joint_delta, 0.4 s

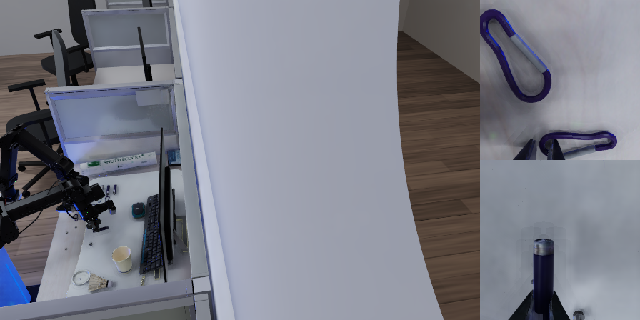R joints 27 143 146 -81 3 6, 471 -73 98, 17 4 -99, 35 -94 2, 12. L joints -21 111 75 -51 -2 75, 331 169 12, -1 0 -100, -99 14 1, 12. Camera 874 -1278 1305, 13 79 -60, 99 -16 0

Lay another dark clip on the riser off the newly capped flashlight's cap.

R545482496524461368488 L501502497503500499499
